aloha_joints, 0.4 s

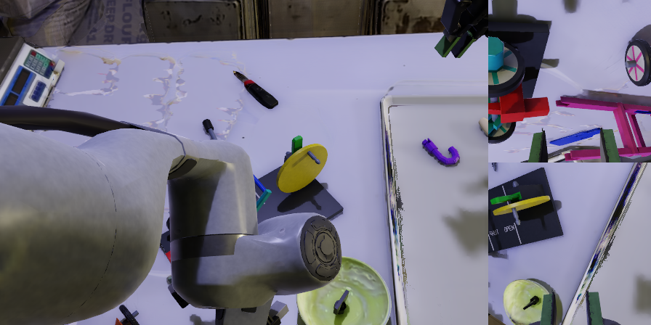R joints -15 15 18 -95 20 106 -25, 626 -201 340, -3 41 -91, 36 -85 -40, 23. L joints 3 -7 -42 -157 46 128 54, 334 204 123, 25 60 -76, -81 56 18, 40. Camera -8 13 846, 62 13 -78, 9 -99 -9
[0.051, -0.123, -0.735, -2.740, 0.811, 2.238, 0.935, 0.46, -0.270, 0.258, 0.311, -1.652, 0.357, 1.853, -0.437, 0.27]

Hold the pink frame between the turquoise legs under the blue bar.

[0.218, -0.138, -0.468, -2.584, 0.428, 2.044, 1.390, 0.45, -0.270, 0.259, 0.311, -1.652, 0.357, 1.853, -0.437, 0.27]
